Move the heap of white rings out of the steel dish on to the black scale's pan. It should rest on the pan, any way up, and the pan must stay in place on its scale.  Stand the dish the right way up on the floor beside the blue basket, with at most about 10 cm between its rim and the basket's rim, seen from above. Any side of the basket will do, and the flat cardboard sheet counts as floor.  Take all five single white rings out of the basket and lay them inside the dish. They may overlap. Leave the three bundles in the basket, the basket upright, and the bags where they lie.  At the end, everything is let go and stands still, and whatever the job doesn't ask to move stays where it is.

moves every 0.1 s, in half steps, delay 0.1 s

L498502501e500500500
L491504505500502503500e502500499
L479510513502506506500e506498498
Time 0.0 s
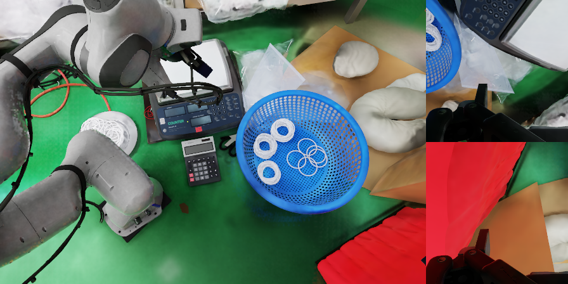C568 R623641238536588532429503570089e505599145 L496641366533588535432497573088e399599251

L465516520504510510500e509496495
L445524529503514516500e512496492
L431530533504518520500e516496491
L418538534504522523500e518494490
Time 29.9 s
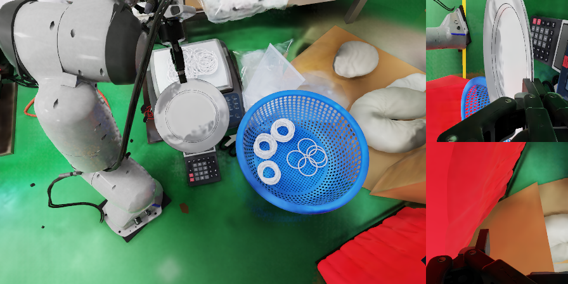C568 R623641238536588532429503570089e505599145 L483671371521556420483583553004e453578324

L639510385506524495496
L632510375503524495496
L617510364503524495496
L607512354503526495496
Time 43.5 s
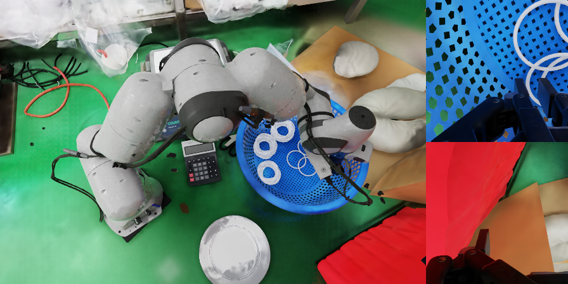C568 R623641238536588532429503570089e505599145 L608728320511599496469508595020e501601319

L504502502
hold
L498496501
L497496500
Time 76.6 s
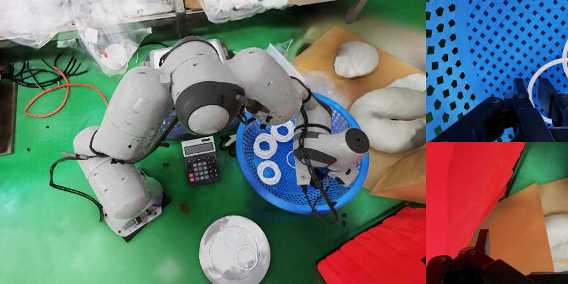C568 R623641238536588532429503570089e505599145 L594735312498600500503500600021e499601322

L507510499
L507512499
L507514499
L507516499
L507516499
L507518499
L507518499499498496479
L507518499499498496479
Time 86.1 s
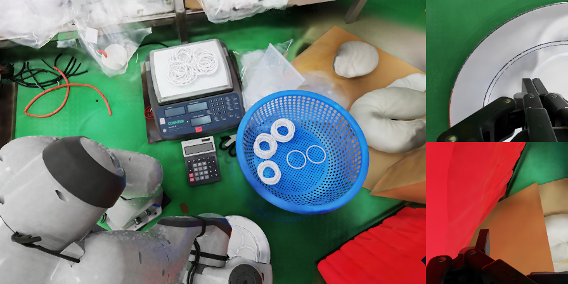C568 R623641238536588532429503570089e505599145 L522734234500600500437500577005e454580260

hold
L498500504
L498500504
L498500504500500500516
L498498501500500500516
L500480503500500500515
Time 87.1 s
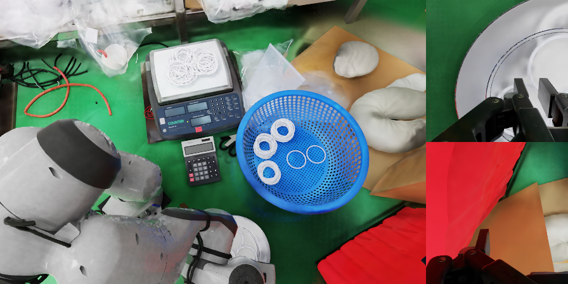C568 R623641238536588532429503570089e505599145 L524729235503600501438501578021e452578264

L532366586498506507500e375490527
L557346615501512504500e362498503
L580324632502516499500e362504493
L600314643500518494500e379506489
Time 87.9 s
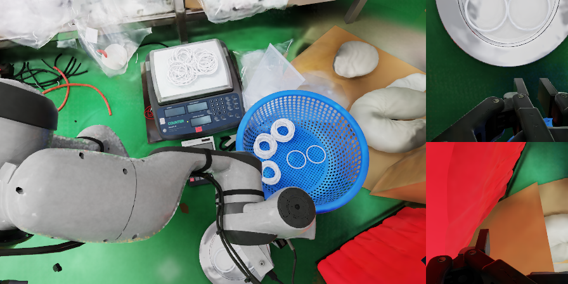C568 R623641238536588532429503570089e505599145 L543697266501600498444502583021e439574274

L583462648503520503500
L589482648500518506500
L597496646498518507500
L606512641498518507500
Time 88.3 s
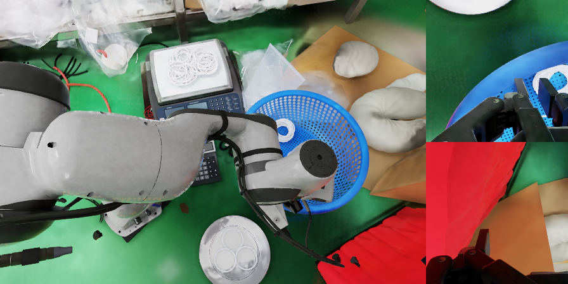C568 R623641238536588532429503570089e505599145 L555692289502600501452500588021e447573280

L614524637497516505500
L623542629495514504500
L630554626496514501500
L632564621494512500500
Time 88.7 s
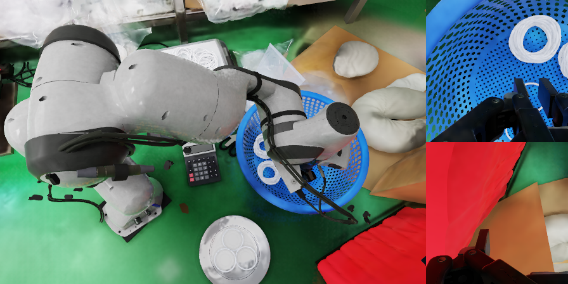C568 R623641238536588532429503570089e505599145 L569695310500600502459498591021e463575297

L635570619494510500500
L633576620496510501500
L633578620497510500500
L616588600498508501500
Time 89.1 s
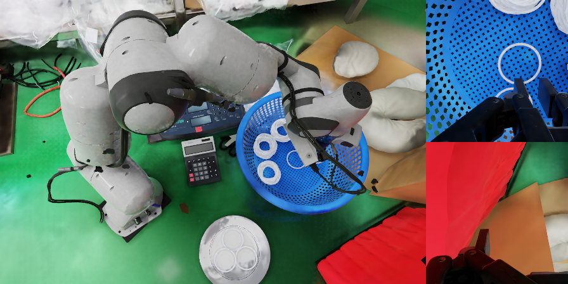C568 R623641238536588532429503570089e505599145 L585706328501600500465500594021e480585317

L600596582500508503500
L574592558503506503500
L557584541
L542558530
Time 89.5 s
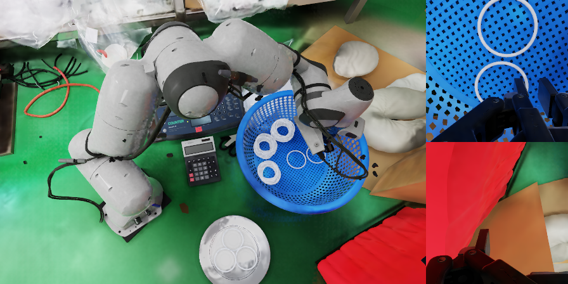C568 R623641238536588532429503570089e505599145 L597722338500600498468502595021e493599329

L532534525
L525510523
L518494524506498498500
L515486524506498498500
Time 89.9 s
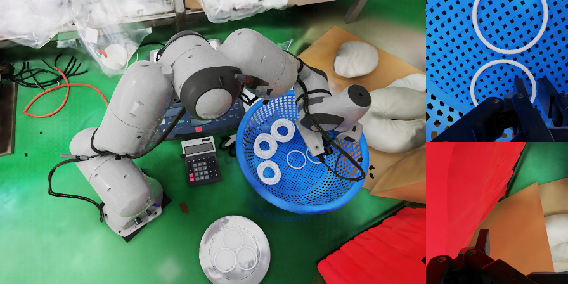C568 R623641238536588532429503570089e505599145 L601731339499600497469502595021e498606331

L511482522506498498500
L510484521507500499500
L509486519
L506488516
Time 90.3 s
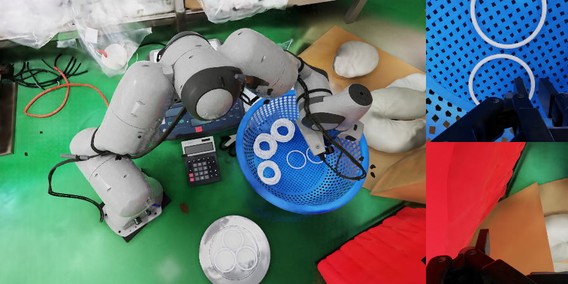C568 R623641238536588532429503570089e505599145 L602730340500600498469502595021e498606331

L502490511
L497494505
L494496502
L493496501
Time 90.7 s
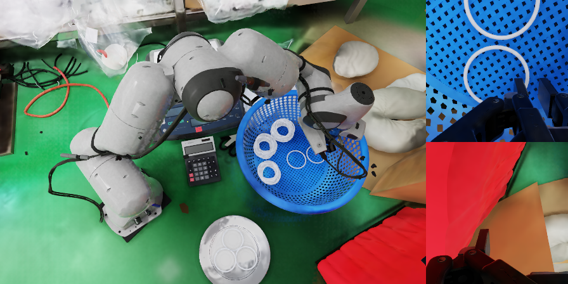C568 R623641238536588532429503570089e505599145 L603729341501600500469500595021e499606331

L493496501
L494496500
L494496500
L494496500
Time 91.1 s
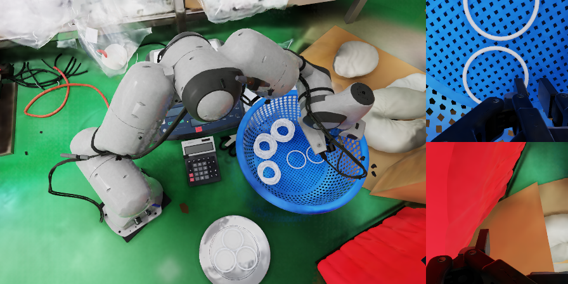C568 R623641238536588532429503570089e505599145 L603729342500600500469500595021e499606331

L497496500
hold
hold
hold
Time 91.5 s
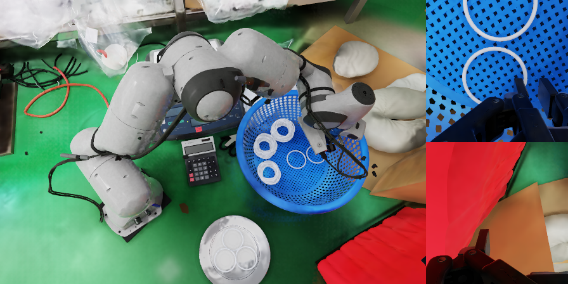C568 R623641238536588532429503570089e505599145 L602729342500600501469499595021e499606330

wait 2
L499516498
L499532498
L499536498
L503538497
L507536496
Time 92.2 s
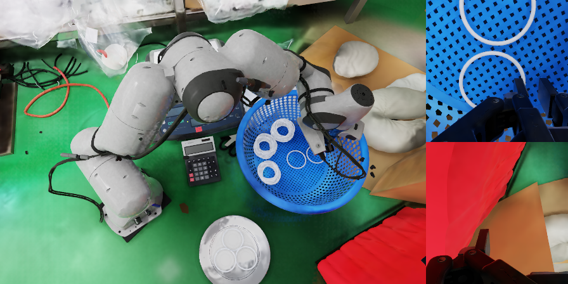C568 R623641238536588532429503570089e505599145 L601730342499600501469498595021e499606330

L510532496
L513528497496500495500
L516524497498500494500
L517524498498500494500
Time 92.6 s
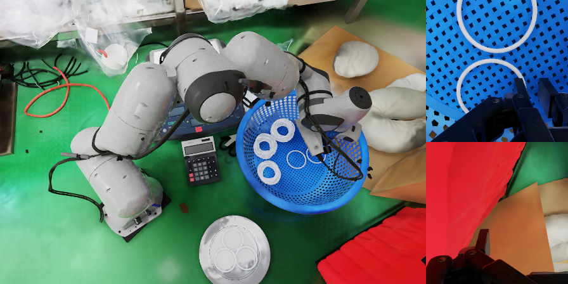C568 R623641238536588532429503570089e505599145 L600733342497600501469498595021e500607330

L517524498496500493500
L519524497496500493500
L519524497496500493500
L519524497498500494500
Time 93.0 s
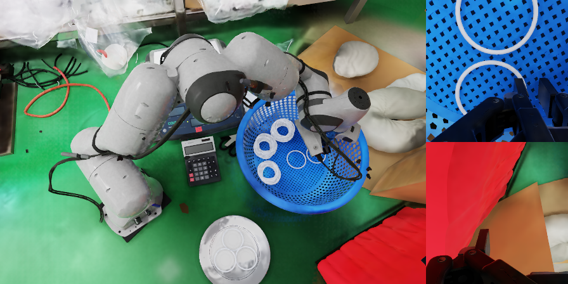C568 R623641238536588532429503570089e505599145 L600734342497600501468498595021e500608331

L519524497498500494500
L520524499499500493500
L520526499499500493500
L518526500498500494500
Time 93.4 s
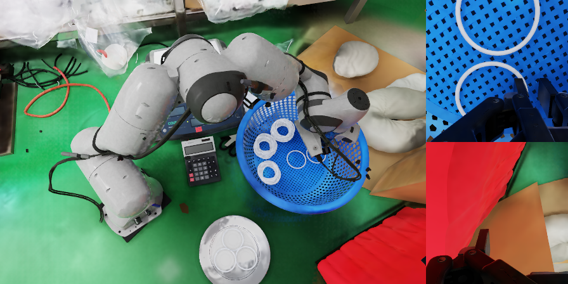C568 R623641238536588532429503570089e505599145 L600735342497600501468498595021e500608331

L517524498498500494500
L517524501498500494479
L518522500498500494479
L517522501498500494482
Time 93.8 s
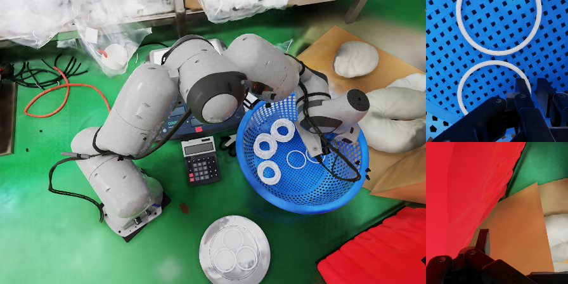C568 R623641238536588532429503570089e505599145 L600735341497600501469498595013e501608331

L513522502498500494492
L513504502498500494494
L513484502498500494494
L508446501496500495494
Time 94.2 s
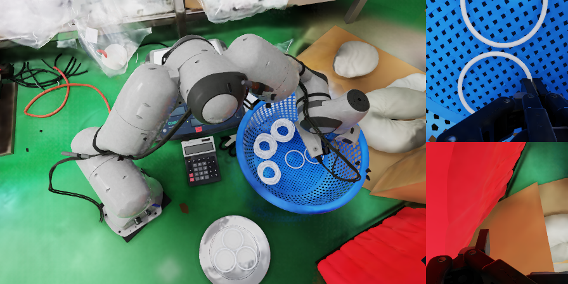C568 R623641238536588532429503570089e505599145 L601735341498600501469498595006e501608330

L502408499
L484380488
L462364477
L448376471
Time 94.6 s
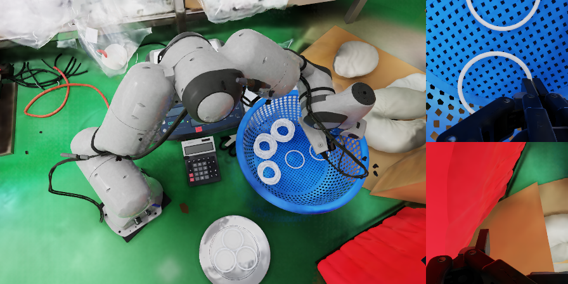C568 R623641238536588532429503570089e505599145 L604726342501600501467499594006e498604329

L438396469497504503494
L445434473497504505494
L455464478495504504494
L463482482495504504494
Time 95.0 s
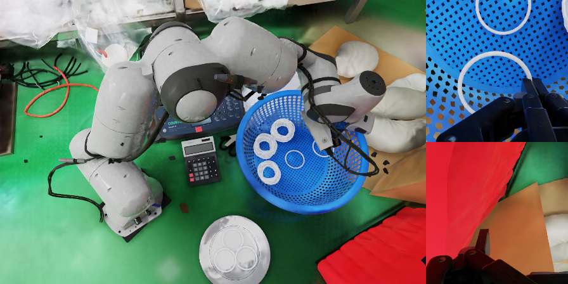C568 R623641238536588532429503570089e505599145 L600712340501600503467498594006e492596326

L470490484493504504494
L477490486494504502494
L480488486494504502494
L482486489
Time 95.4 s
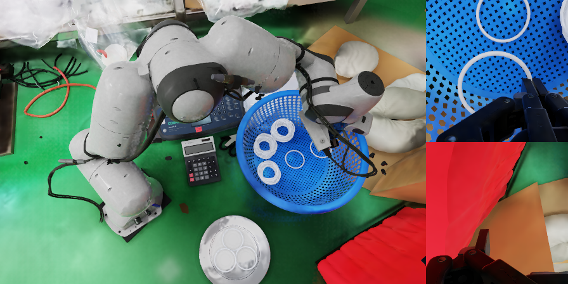C568 R623641238536588532429503570089e505599145 L598712339500600502467499594006e491595325

L486488493
L492490497
L496496498
hold
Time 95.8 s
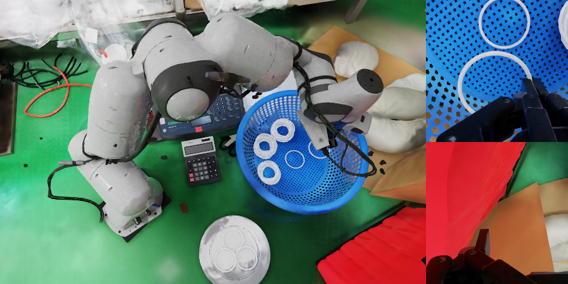C568 R623641238536588532429503570089e505599145 L596711338500600500468500595006e489593325

hold
L503504500
L504502502
L504502502
L504502502
L504502502
L504502502
L504502502
L504502502
L504502502
L504502502
L504502502
L504502502
L504502502
L492494488
L479486476
L450468445
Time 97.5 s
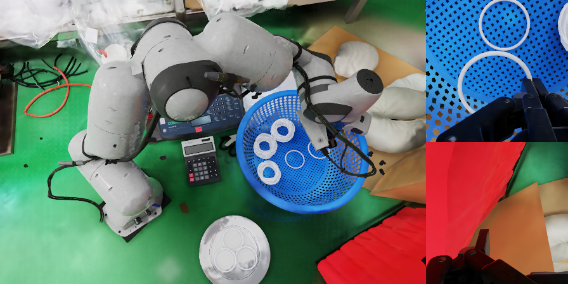C568 R623641238536588532429503570089e505599145 L595711338499600500469500595006e488592324

L419450419
L388430398
L367418393506498498494
L355420390509498498494
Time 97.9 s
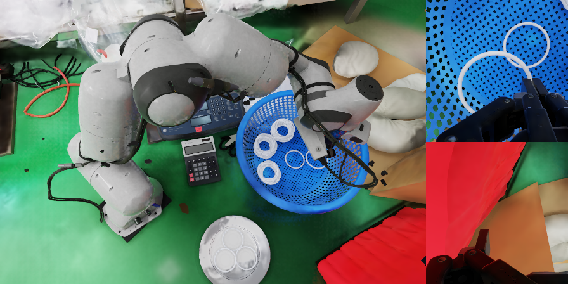C568 R623641238536588532429503570089e505599145 L589705325498600496468504595006e483587319

L348426391510498496494
L348442391512500495494
L349454393515498495494
L354468393515498495494
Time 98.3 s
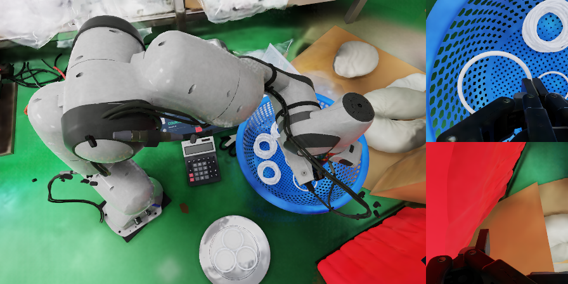C568 R623641238536588532429503570089e505599145 L572695304497600493468506595006e467576301

L359478389516498494494
L365488387515498495494
L368496384513498494494
L373516387513498494494
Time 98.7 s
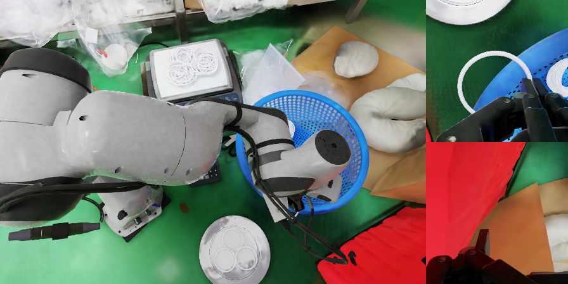C568 R623641238536588532429503570089e505599145 L554692283497600494468505595006e449573282

L377532392513496494494
L388560401512494495494
L400582409512494492494
L416604422511494491494
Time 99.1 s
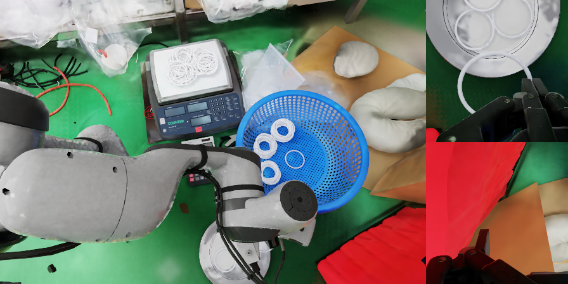C568 R623641238536588532429503570089e505599145 L537698262496600496469503595006e435575272

L426618427509494492494
L441616438505494493494
L452612441502494496494
L470600460500494497494
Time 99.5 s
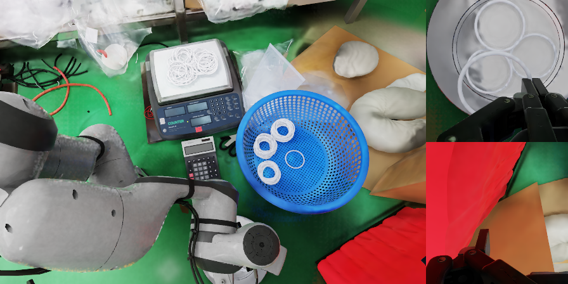C568 R623641238536588532429503570089e505599145 L525714250499600500469499595006e437575271

L486592475
L498574486
L503558482490496498494e674506648
L506542473485496497494e647514639
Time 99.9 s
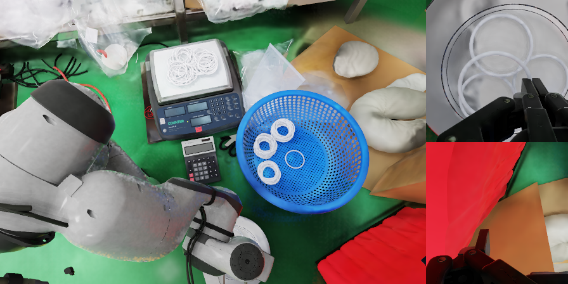C568 R623641238536588532429503570089e505599145 L522727249499600506468494595006e453574277

L499540469486496499494e622520614
L491536471489498502494e591522575
L488526471491498502494
L495512473493498498494
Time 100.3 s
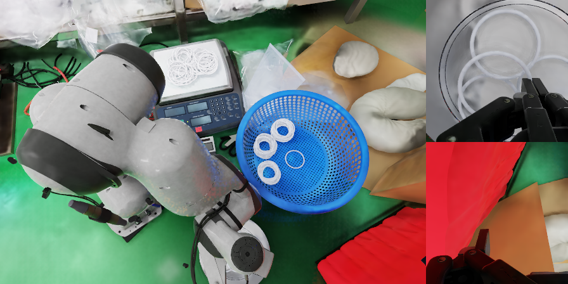C568 R623641238536588532429503570089e505599145 L522732249498600502467498594006e469576292

L503500479498500494494
L507496483499500493494
L507494486499500493494
L506494492499500493494
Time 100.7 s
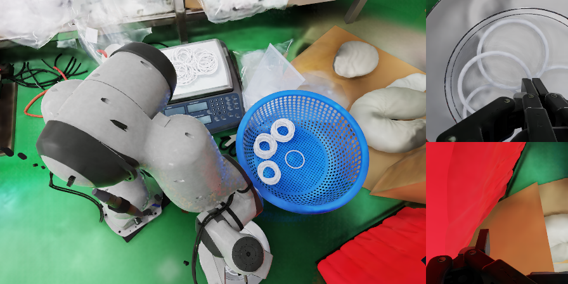C568 R623641238536588532429503570089e505599145 L521733247497600500467499594006e472577294

L506496498
L504498505
L501498507
L501498507
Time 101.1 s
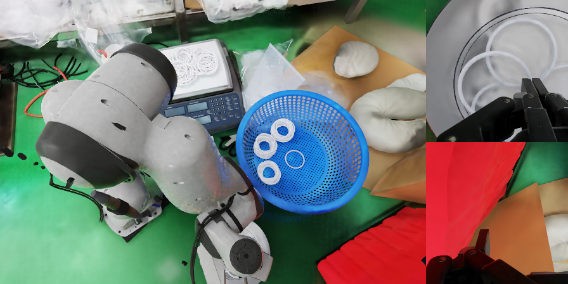C568 R623641238536588532429503570089e505599145 L522733245499600499467501594006e472577294

L500500506
L497500505
L495502504
L494502502
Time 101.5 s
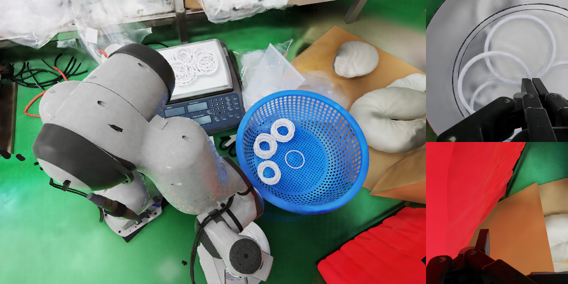C568 R623641238536588532429503570089e505599145 L523733246500600500467500594006e472577293

hold
hold
hold
hold
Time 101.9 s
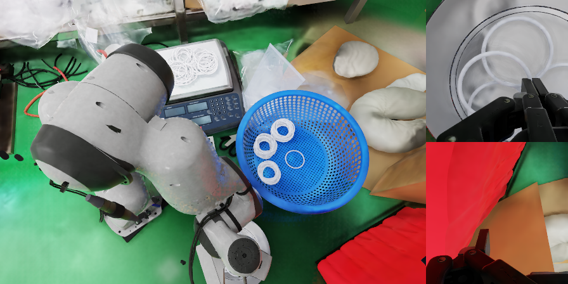C568 R623641238536588532429503570089e505599145 L522733246500600500467500594006e471577293

hold
L502498499500500500515
L502498499500500500515
L502480499500500500514
L502464499500500500506
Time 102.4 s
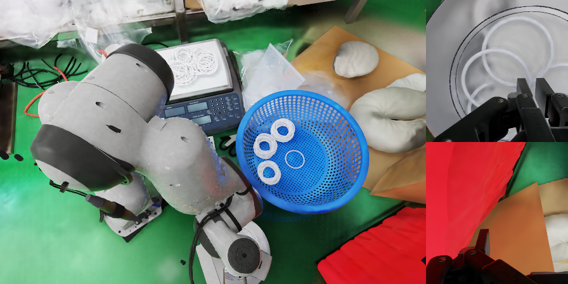C568 R623641238536588532429503570089e505599145 L522733246500600500466500594018e470576292

L507424515
L514396541507504499500e266490340
L532368570509506498500e252502352
L553332579506508495500e256514378
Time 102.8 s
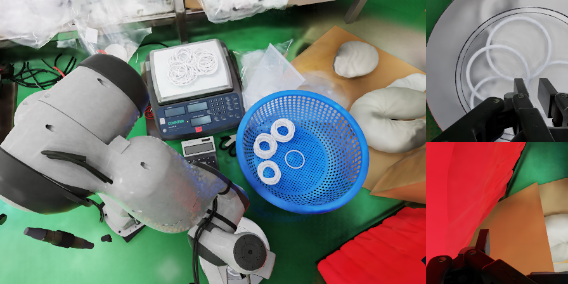C568 R623641238536588532429503570089e505599145 L522728248497600499463500593021e458574284

L575308580501510492500e291520414
L582310582498512491500
L573352596499510498500
L566394607495508507500
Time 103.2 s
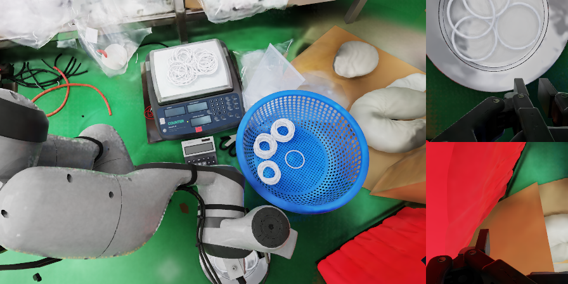C568 R623641238536588532429503570089e505599145 L535703262504600502464499593021e433575271

L572438623495506512500
L581466633493506514500
L590492637492506515500
L594512636489506518500
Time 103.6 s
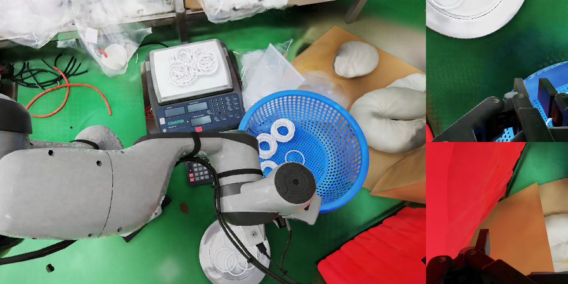C568 R623641238536588532429503570089e505599145 L547689281507600505465498594021e434576271

L603534628489506518500
L612552623486506515500
L621578609485506513500
L626600600484504512500
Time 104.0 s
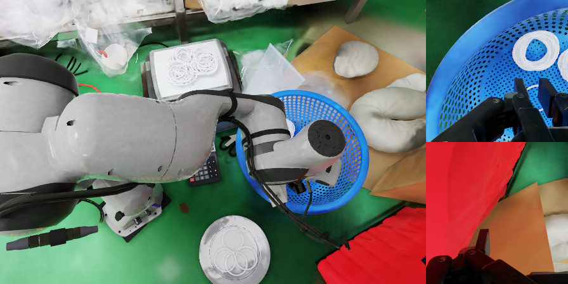C568 R623641238536588532429503570089e505599145 L561690302504600508467494594021e451573284

L626624587482502510500
L626642578481500509500
L605656560482500507500
L586662544485498507500
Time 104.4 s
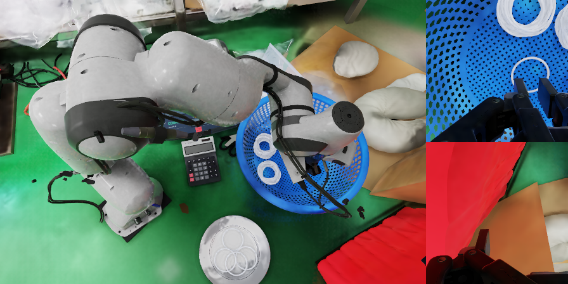C568 R623641238536588532429503570089e505599145 L577702317504600506469495595021e471578306

L558654521487498509500
L538638507491498508500
L521608503494498508500
L511582504495498507500
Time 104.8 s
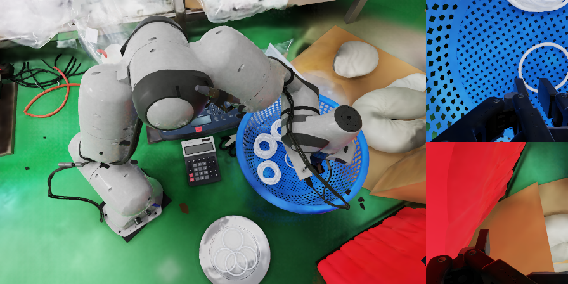C568 R623641238536588532429503570089e505599145 L586720319503600502469499595021e486588320

L504556507495498507500
L498542513497498505500
L495534515498500507500
L492534515498500507500
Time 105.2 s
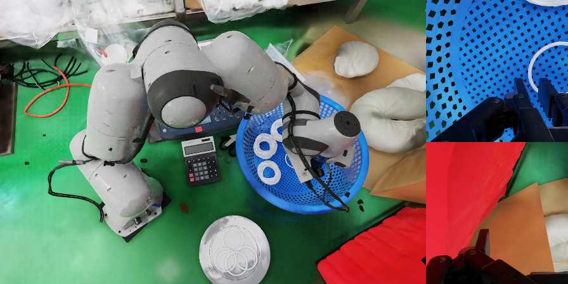C568 R623641238536588532429503570089e505599145 L588725318503600501469500595021e489592321

L491534514498500507500
L489534512498498507500
L491532511498498507500
L495522507497500505500
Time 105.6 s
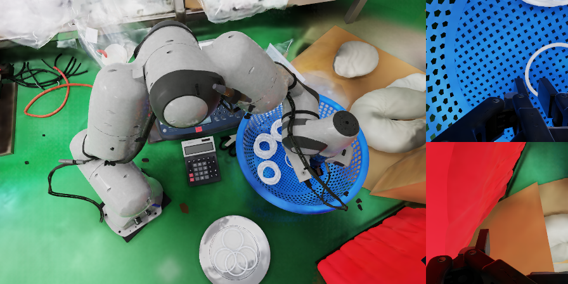C568 R623641238536588532429503570089e505599145 L587727320502600501468500595021e490593322

L498512501
hold
L497494500
L496492501
